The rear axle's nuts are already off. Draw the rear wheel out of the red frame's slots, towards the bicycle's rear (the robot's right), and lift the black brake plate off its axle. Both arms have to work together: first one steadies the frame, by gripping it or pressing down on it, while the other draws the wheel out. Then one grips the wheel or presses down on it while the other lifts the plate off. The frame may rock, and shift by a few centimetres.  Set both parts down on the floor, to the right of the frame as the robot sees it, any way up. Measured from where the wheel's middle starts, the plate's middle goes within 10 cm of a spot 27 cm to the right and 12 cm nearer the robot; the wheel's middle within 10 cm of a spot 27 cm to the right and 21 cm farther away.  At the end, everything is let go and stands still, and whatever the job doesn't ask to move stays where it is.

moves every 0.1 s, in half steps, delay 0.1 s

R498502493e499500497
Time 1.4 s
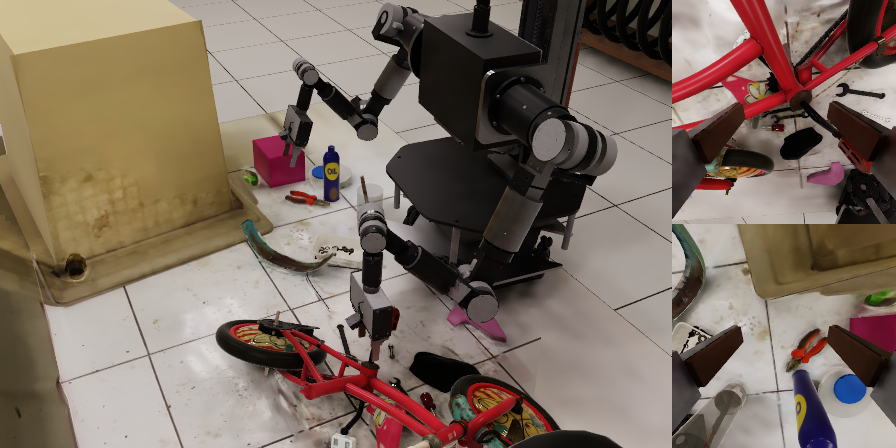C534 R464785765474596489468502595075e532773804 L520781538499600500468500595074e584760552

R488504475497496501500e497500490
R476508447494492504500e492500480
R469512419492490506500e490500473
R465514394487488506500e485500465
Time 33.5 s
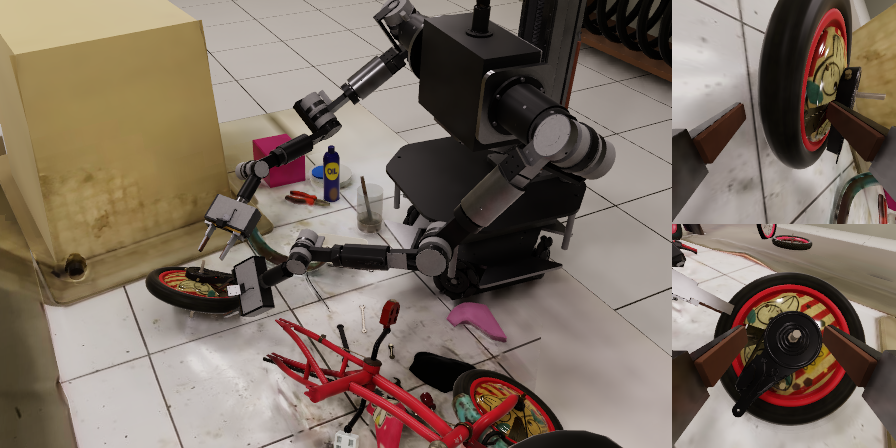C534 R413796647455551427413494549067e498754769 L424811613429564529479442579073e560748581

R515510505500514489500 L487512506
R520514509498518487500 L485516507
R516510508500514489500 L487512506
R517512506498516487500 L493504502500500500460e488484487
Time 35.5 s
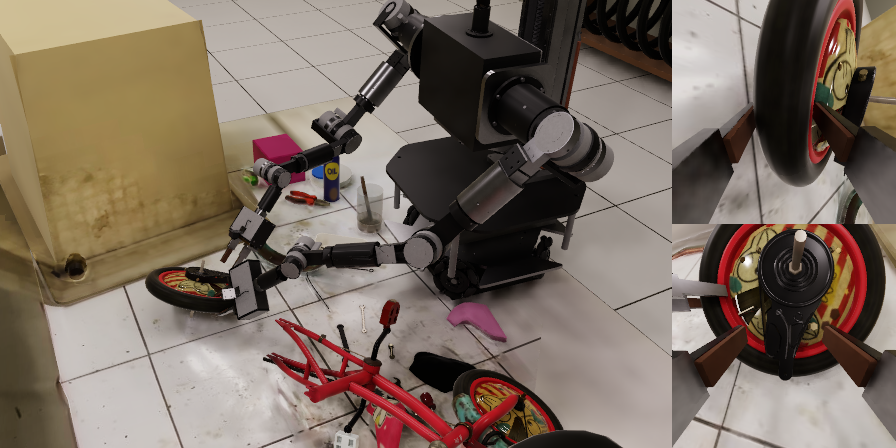C534 R423809650447567448446521582067e514760757 L420814615429564529479441578048e553740577

R501504498
R501506496499504497500
R501506498
R501504498501502496500
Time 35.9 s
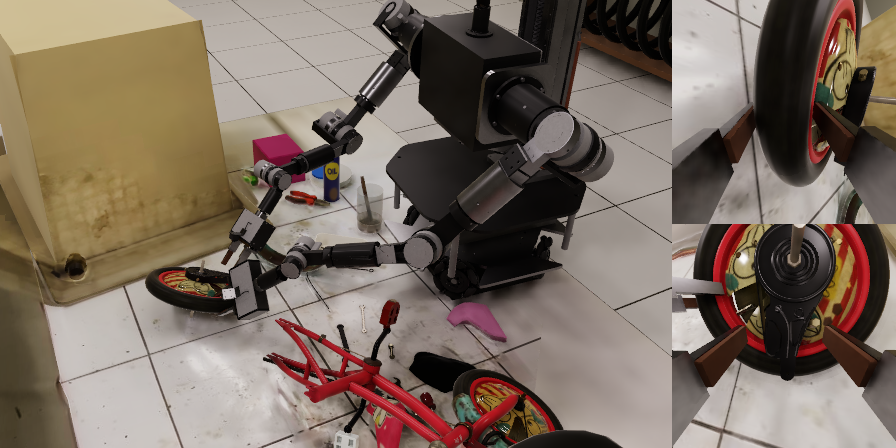C534 R423810650447568449449522583067e514760756 L420814615429564529479441578048e553740577

R499504497501504496500 Le493490483
R499502497 Le493490483
R501502498499502497500e492498504
R501504498e490496503
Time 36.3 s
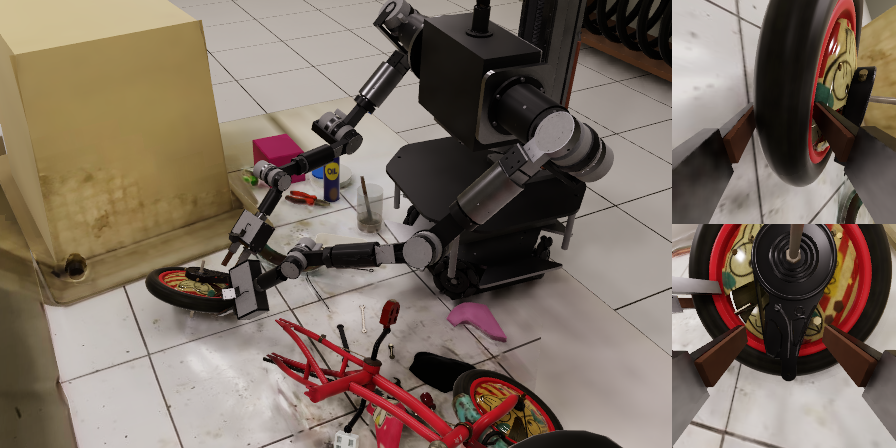C534 R424811649447569450451523584067e514759754 L420814614429564529479441578048e552740576

R498504499500502500500
R501504498499504497500
R501504498
R499504497501502498500
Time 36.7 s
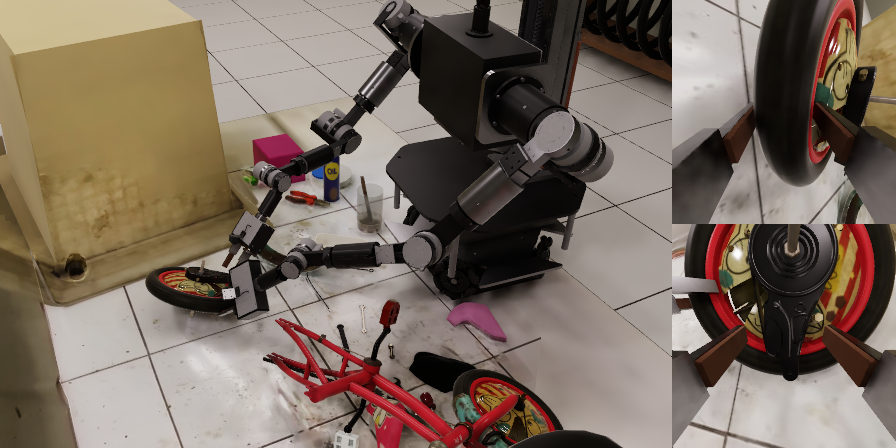C534 R424812649447569451453524585067e513759754 L420814614429564529479441578048e552739575

R499504497501504498500
hold
hold
hold
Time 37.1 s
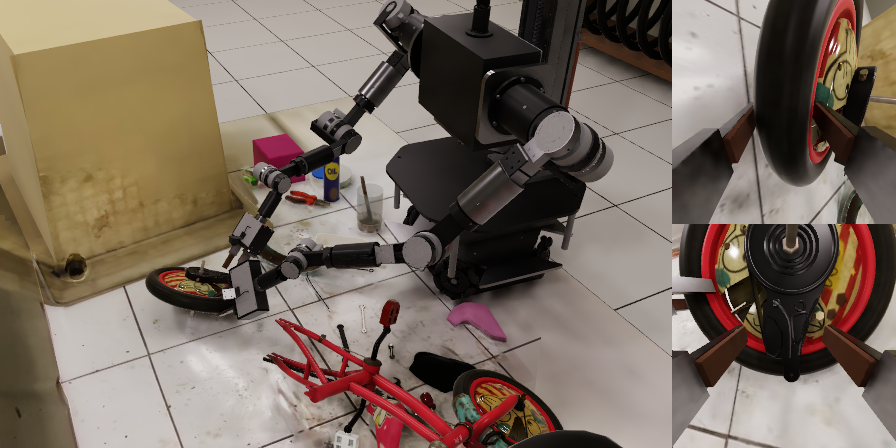C534 R424813649447570452455524586067e513758753 L420814614429564529479441578048e552739575

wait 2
R495506496
R487512493501498498500
R487512493
R488512492
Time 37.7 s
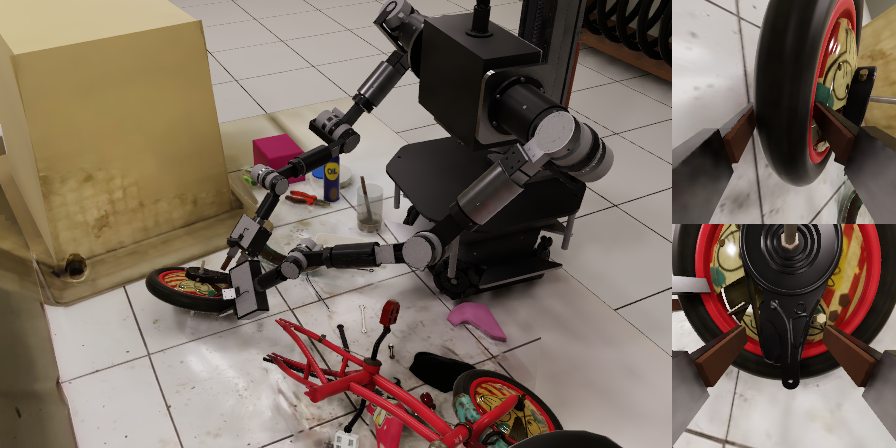C534 R422814648448571452454525586067e512757752 L420814614429564529479441578048e552739575

R489514490
R489514490
R496508494500500500460
R501500498500500500460
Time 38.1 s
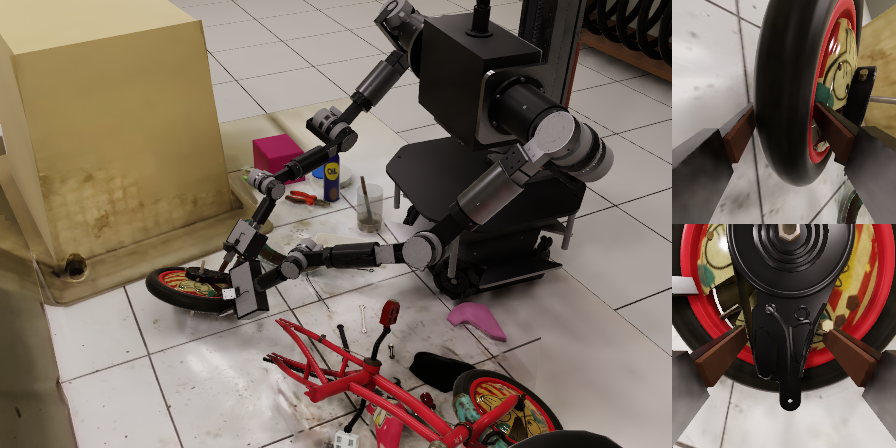C534 R420817646448571452454525585059e510754749 L420814614429564529479441578048e552739575

R500500500500500500460
R500500500500500500460
R500500500500500500460
R501494503
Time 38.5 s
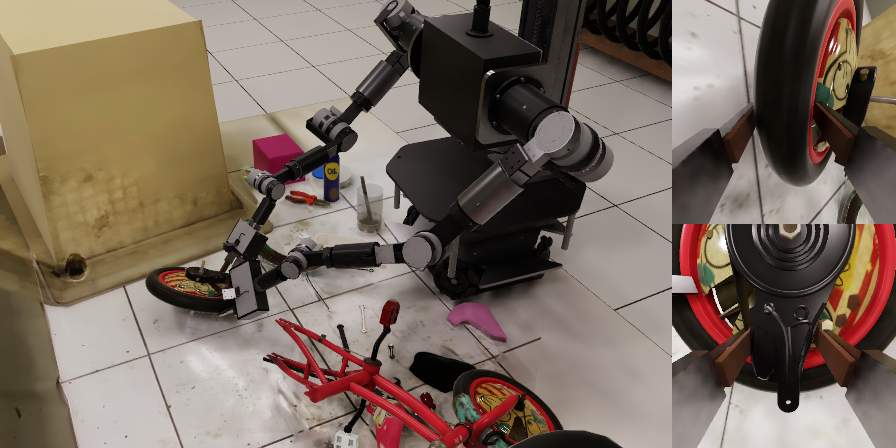C534 R420817646448571452454525586051e510754749 L420814614429564529479441578048e552739575

R502488505
R502486505
R502486505
R504488508e492504516
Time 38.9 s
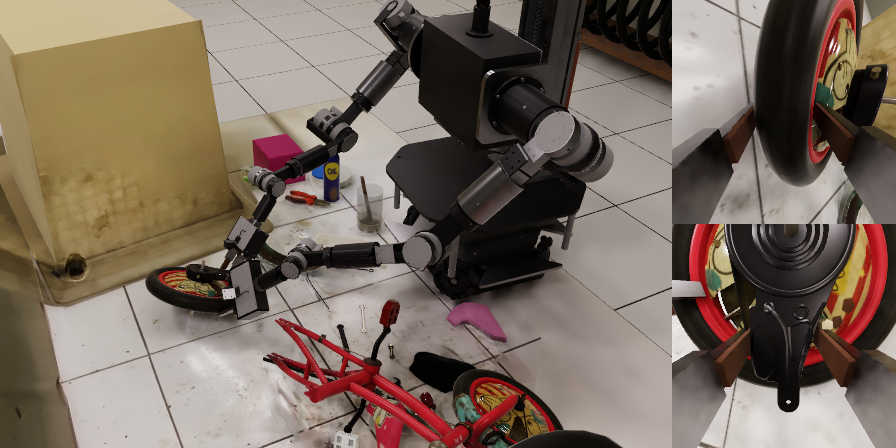C534 R420815647448571452454525585051e510755751 L420814614429564529479441578048e552739575

R504488508e492504518
R502486507
R502486505
R502486505
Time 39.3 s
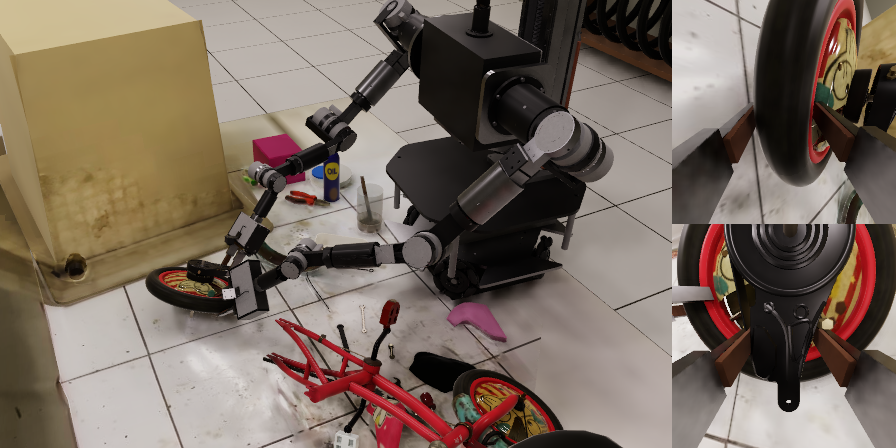C534 R421812648448571452454525585050e509756753 L420814614429564529479441578048e552739575

R502486505
R502486505
R502486505
R504484508
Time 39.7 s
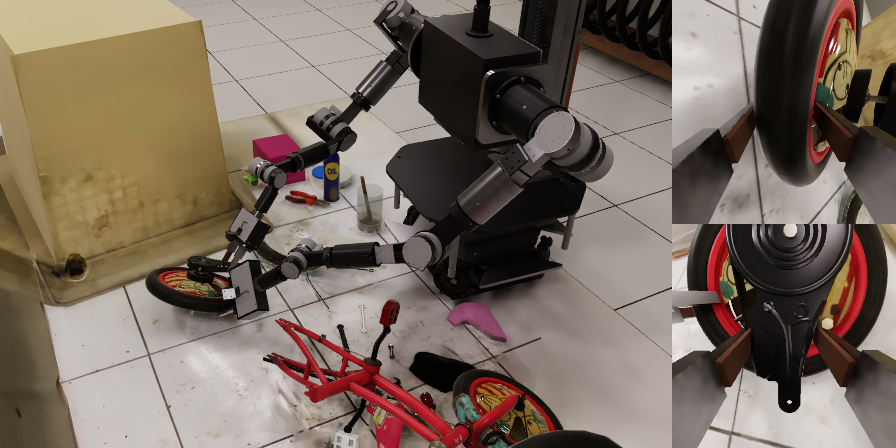C534 R422809650448571452455525586050e509757755 L420814614429564529479441578048e552739575

R504482508
R504478508
R503476510
R502484507
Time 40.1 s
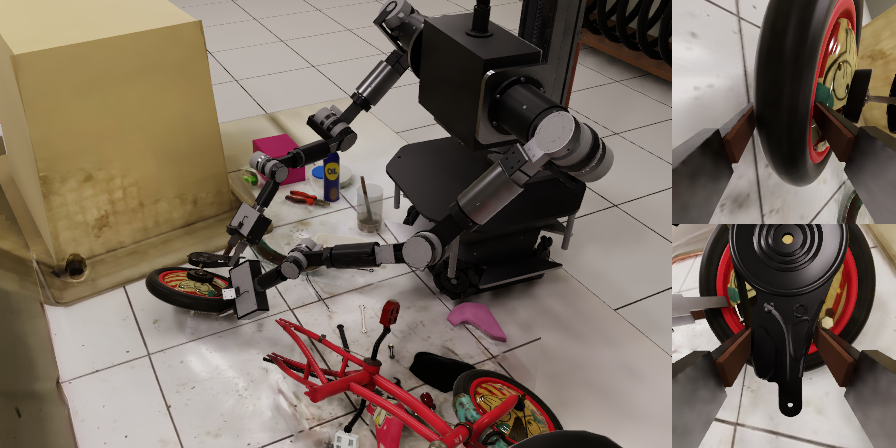C534 R423805651448571452454525585050e510758757 L420814614429564529479441578048e552739575

R502484507
R504478508
R502484505
R501494503
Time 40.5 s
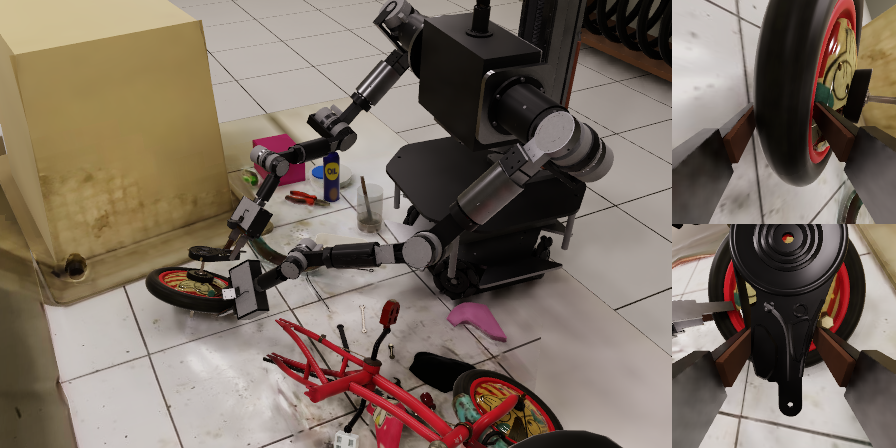C534 R423801653448571452454525585050e510758758 L420814614429564529479441578048e552739575

hold
hold
hold
R506496500
R513494500
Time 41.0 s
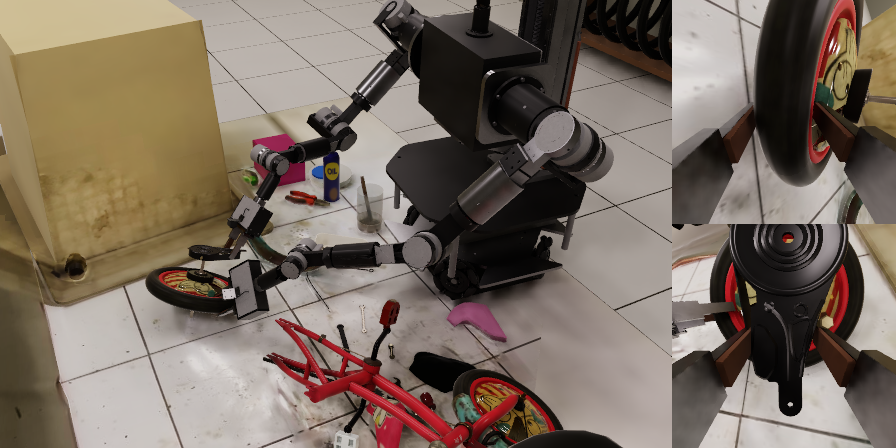C534 R424800653448571452454525585050e510759758 L420814614429564529479441578048e552739575

R513494500
R513494500
R511494500
R510496501
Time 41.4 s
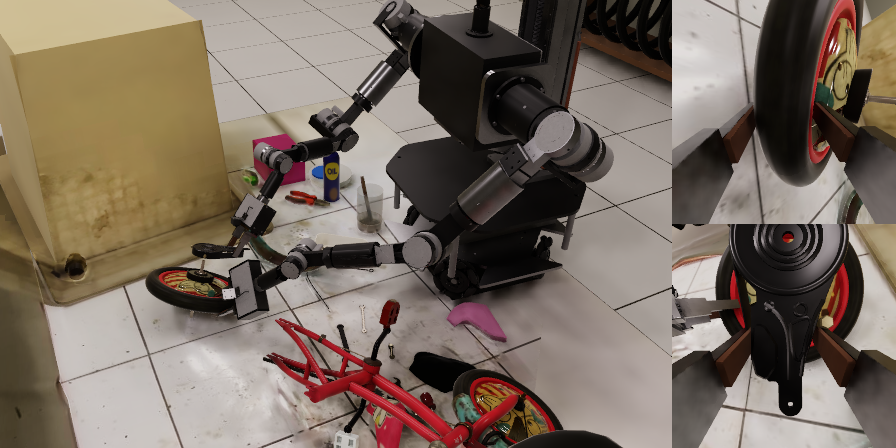C534 R426799653448571452454525586050e511760759 L420814614429564529479441578048e552739575

R508498501
R506498500
R506496500
R508496501
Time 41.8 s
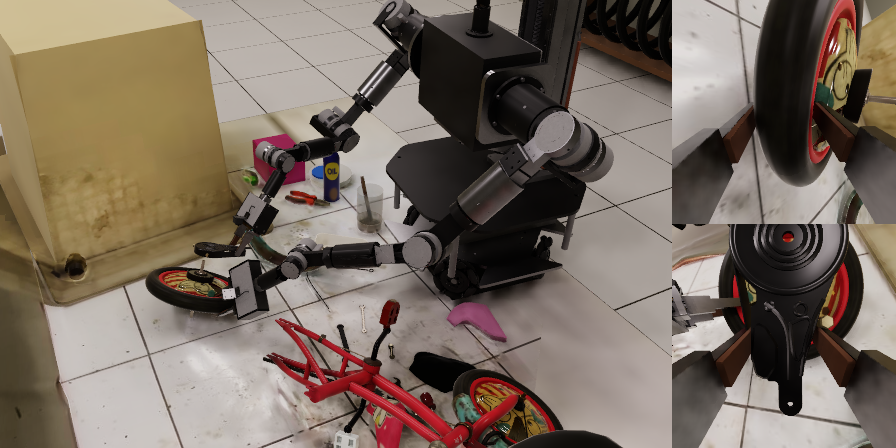C534 R428798653448571452454525586050e512760759 L420814614429564529479441578048e552739575

R508498501
R506498500
R504498499
R504498499
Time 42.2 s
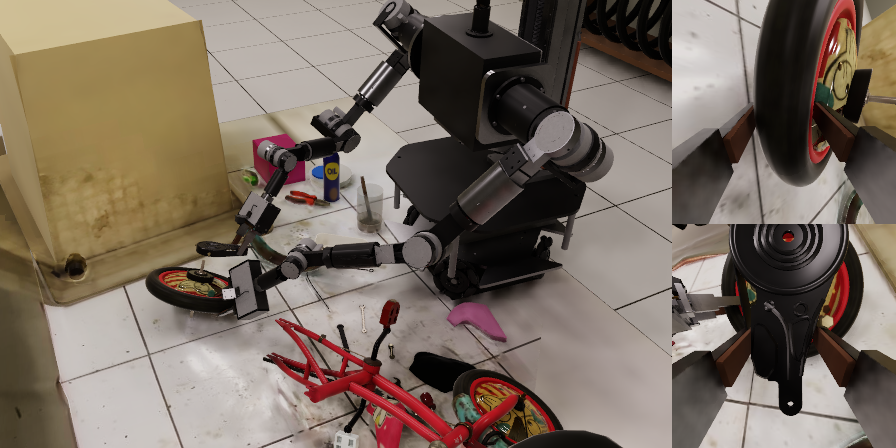C534 R429797653448571452454525586050e513761759 L420814614429564529479441578048e552739575

R504498499
R504498499
R504498499
R504498499
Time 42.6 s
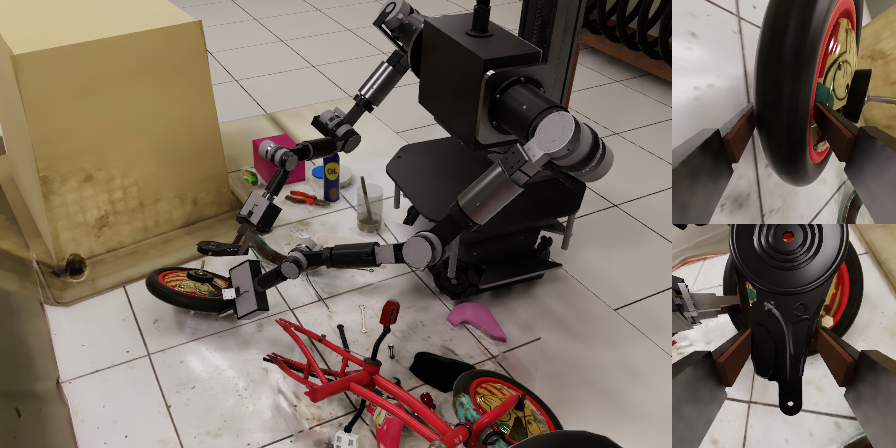C534 R430797653448571452454525586050e513761759 L420814614429564529479441578048e552739575

R506498500
R506498500
R504498499
R504498499
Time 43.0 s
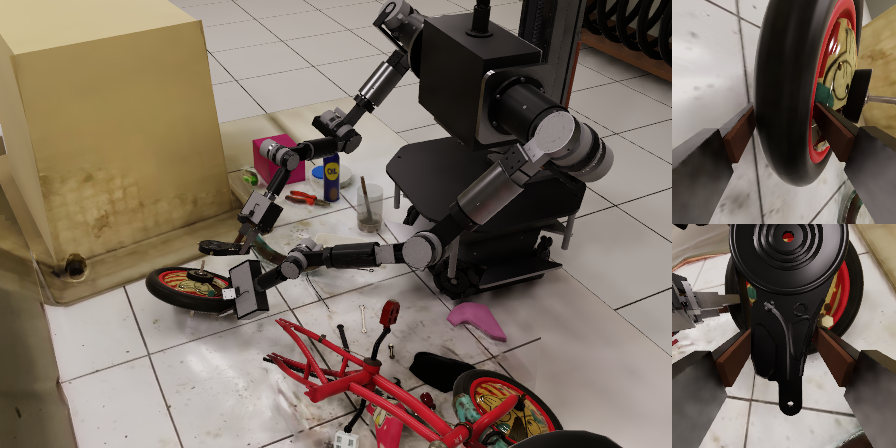C534 R431796653448571452454525586050e514761760 L420814614429564529479441578048e552739575

R504498499
hold
hold
hold
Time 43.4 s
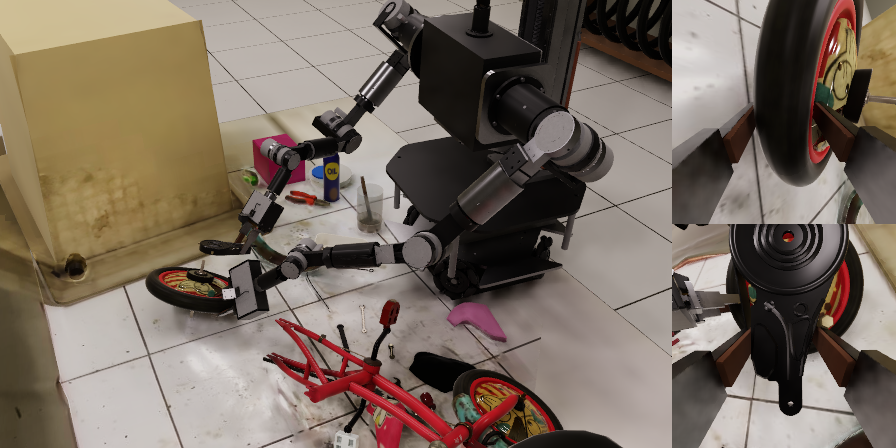C534 R432796653448571452454525586050e514761759 L420814614429564529479441578048e552739575

hold
R511506493501498498490e498500499
R538518475503496492490e494496494
R571536459507496487490e491490484
R597552453512496483490e486484478
R609566460517498483490e481480474
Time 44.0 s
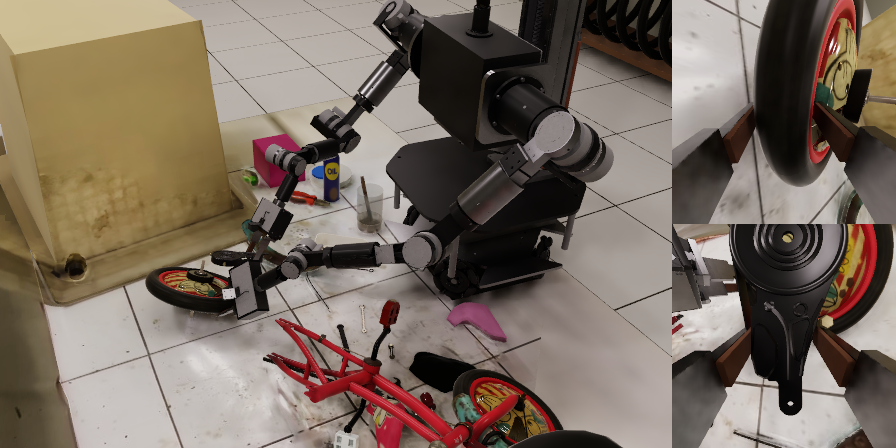C534 R443802647455576454455525586050e512760757 L420814614429564529479442578048e552739575

R609574479520500484490e478476473
R597578502526504486490e478474473
R575574522529508491490e478472471
R553566537527510497490e478474478
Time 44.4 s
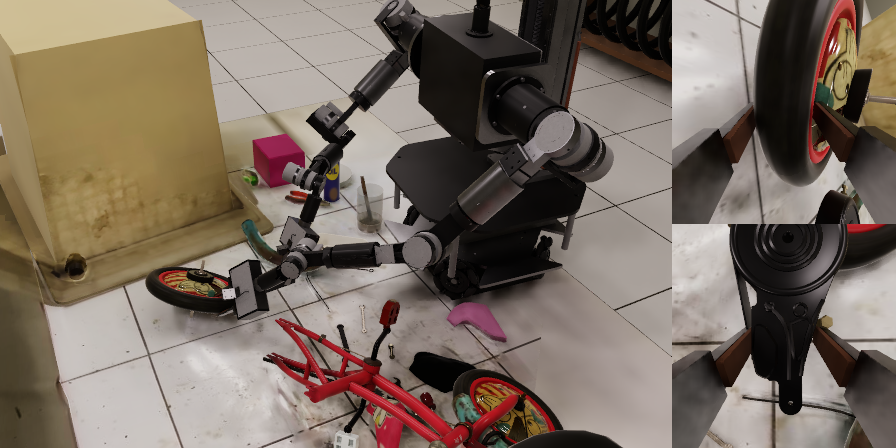C534 R466819645464588469460515590050e508755752 L420814614429564529479442578048e552739575

R531552545523510502490e481476483
R514536539518508504490e486482487
R505520523512506502490e491488488
R499506508e498494493
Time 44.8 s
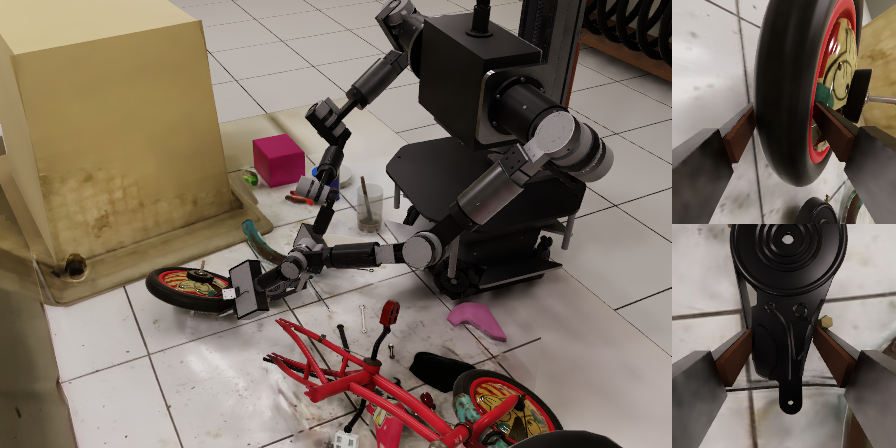C534 R472829653462591485466501594050e504751748 L420814614429564529479442578048e552739575

hold
hold
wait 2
R500512500
R500522500
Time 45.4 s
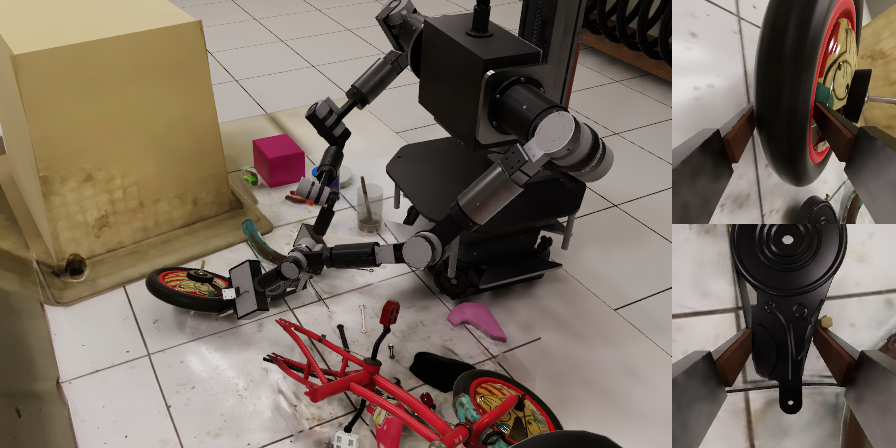C534 R472830654462592487467500594050e505751747 L420814614429564529479442578048e552739575

R502524501e532524500
R502522501e540528501
R504518499
R502514501
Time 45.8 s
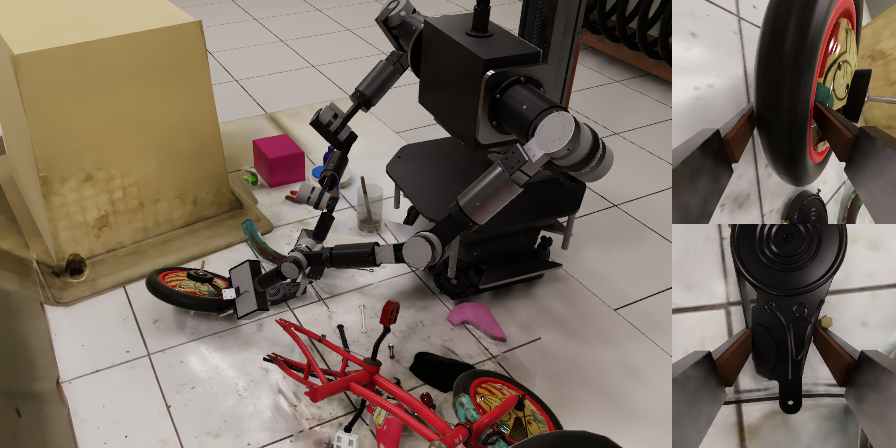C534 R472835654462592487467500594050e510754747 L420814614429564529479442578048e552739575

R500508500497500501520e518512502 L500500500500500500526
R500502500499500502520e516512503 L500500500500500500526
R504502501501500498513 L500500500503498499517
hold
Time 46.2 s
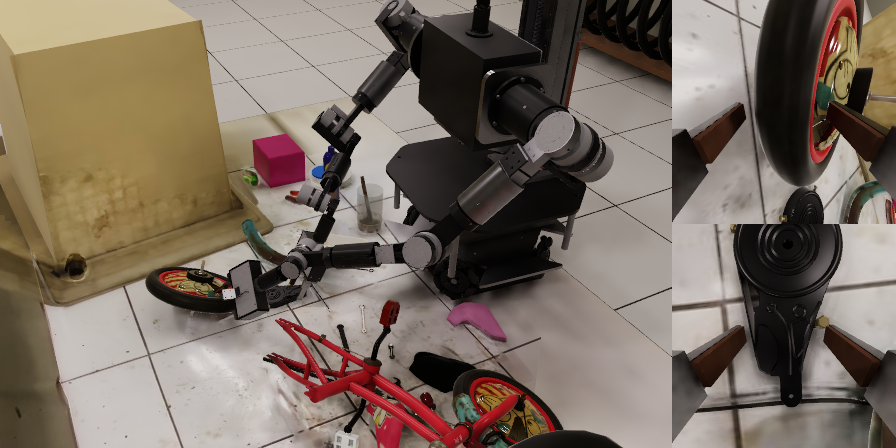C534 R472836654462591486467500594069e512755747 L421814614429565529480442579073e552739575

hold
hold
R500488500 L507492498
R502476501 L515484495
R502478501e518512502 L515488493
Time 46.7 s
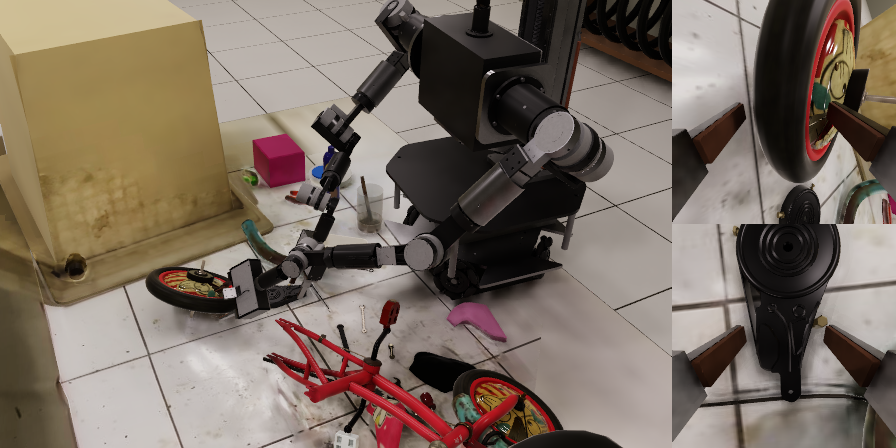C534 R472834654462592487467500594069e512756747 L421813614429565529479442578073e553741573

R502478501e525516502 L513488494
R508476501 L515484493
R504480499 L513486494
R502480501 L510484495
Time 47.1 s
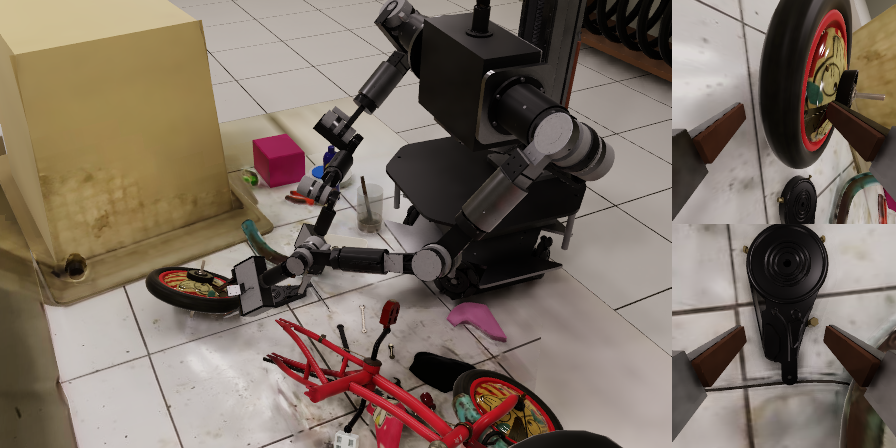C534 R473829654462592487467500594069e515757747 L424810613429565529479442578073e557744569

R502474501 L510478497
R502480501e508504501 L508484496
R503480499e511506500 L505484498
R504476499 L505478498
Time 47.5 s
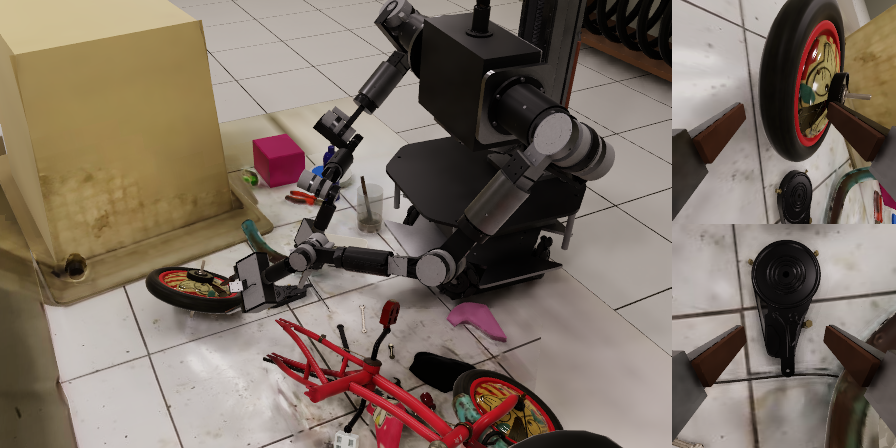C534 R473824654462591487467500594069e515757748 L426806612429565529479442578073e559746566

R502478501 L503480497
R502478501 L505480498
R502474501 L505476498
R503478499 L504482499
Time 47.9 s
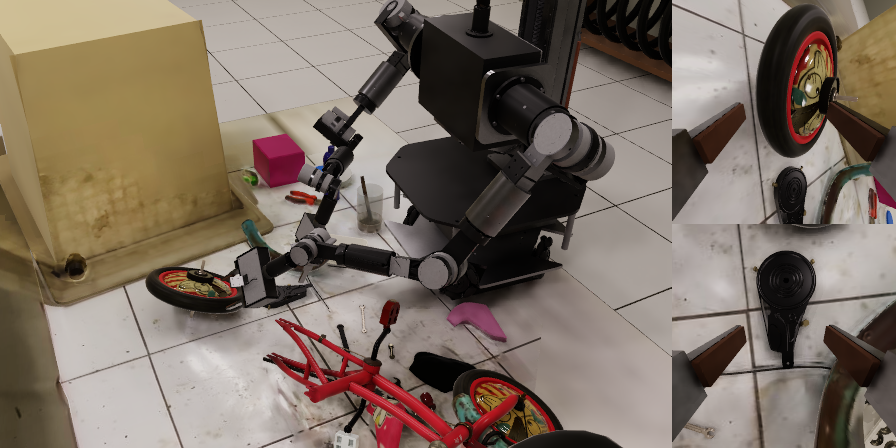C534 R473819655462592487467500594069e514757748 L427801612429565529479442578073e560746564

R501490498 L502492501
hold
hold
hold
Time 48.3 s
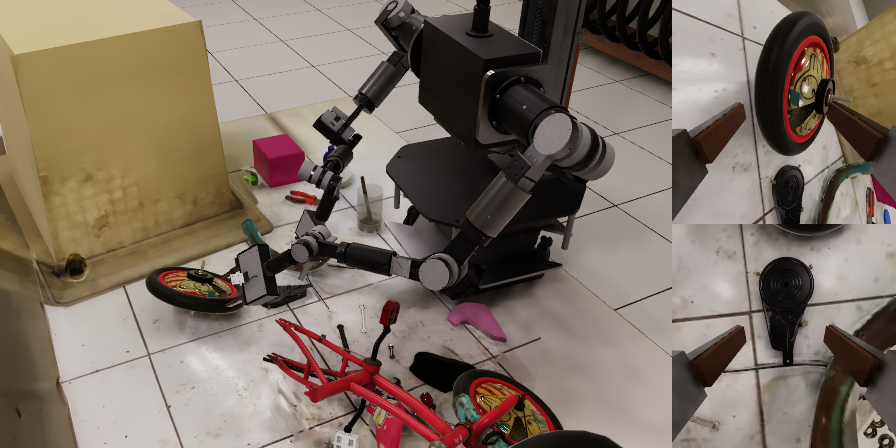C534 R473817655462591487467500594069e514757748 L427799612429565529479442578073e561746563

hold
hold
hold
hold
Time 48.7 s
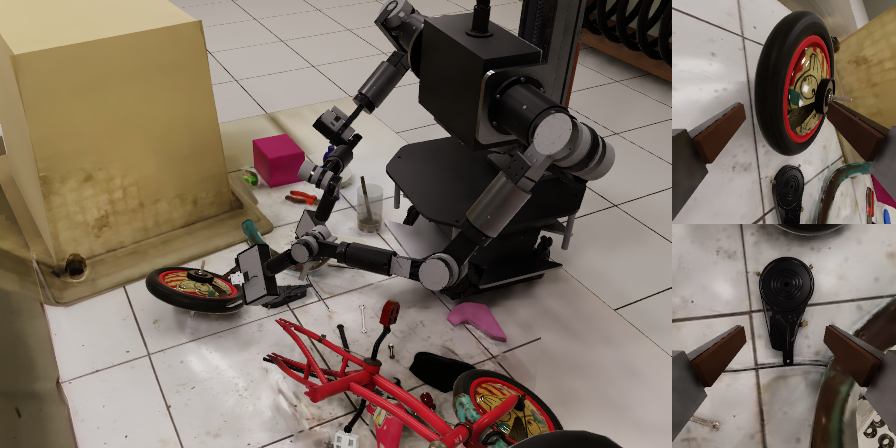C534 R474817655462592486467500594069e514757748 L427799612429565529479442578073e561746563

hold
hold
hold
hold
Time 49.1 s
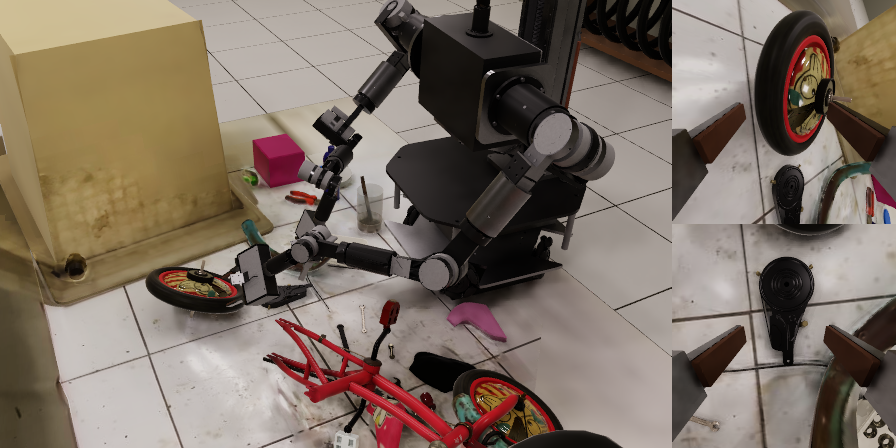C534 R474817655462592486467500594069e514757748 L427799612429565529479442578073e561746563

hold
hold
hold
hold
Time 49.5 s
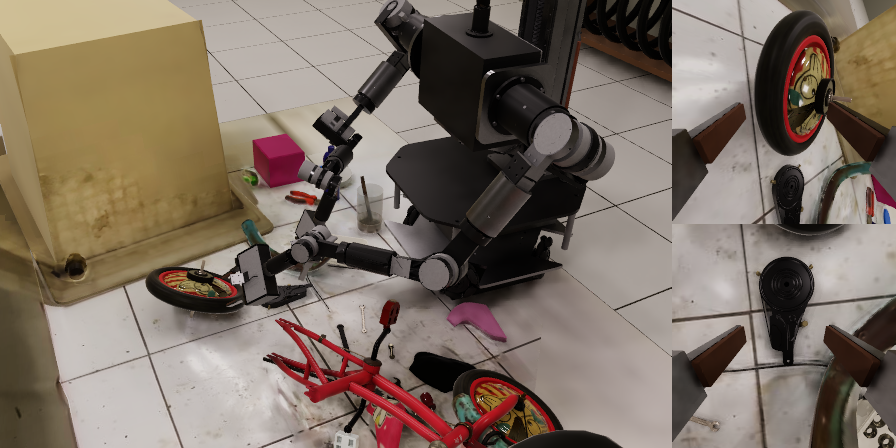C534 R474817655462592486467500594069e514757748 L427799612429565529479442578073e561746563

done
